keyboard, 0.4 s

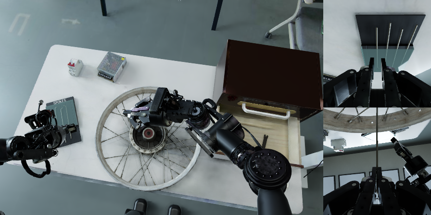R -119 741 272, -84 49 21, -30 -10 -95, 2. L -389 876 261, -14 86 49, -96 1 -29, 16. Camera 950, 0 93 37, 100 0 0

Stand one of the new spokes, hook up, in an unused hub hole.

R> a1 f6 w2 x2
